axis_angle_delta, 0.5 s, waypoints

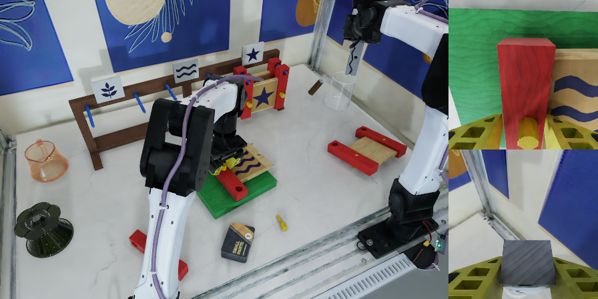R 469 -492 275, 58 -62 -52, -71 -71 5, 33. L 314 27 64, -1 3 -100, 16 -99 -3, 33. Camera -200 257 693, 65 -29 -70, -41 -91 0

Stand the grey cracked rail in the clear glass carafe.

right position: 1.3 -0.6 -0.5; rotation: 0.37 -0.92 -0.14 3.5; gripper: 0.0
left rotation: -0.48 -0.56 -0.68 0.1; gripper: 2.1
